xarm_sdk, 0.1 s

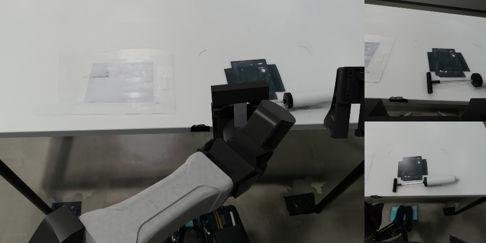R 345 -246 221, 73 2 -69, 1 -100 -1, 73. L 428 -80 86, 89 -2 -45, 2 -99 10, 40. Camera 65 33 639, 57 -1 -82, -1 -100 0
right.set_servo_cartesian([344.9, -246.3, 220.7, -178.8, -46.7, -0.3])
right.set_gripper_position(842)
left.set_servo_cartesian([427.5, -80.4, 85.7, 167.1, -62.7, 12.9])
left.set_gripper_position(455)

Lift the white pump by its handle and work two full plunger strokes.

right.set_servo_cartesian([344.9, -246.3, 220.6, -178.8, -46.7, -0.3])
left.set_servo_cartesian([443.7, -91.2, 51.8, 167.8, -63.3, 14.3])
left.set_gripper_position(453)
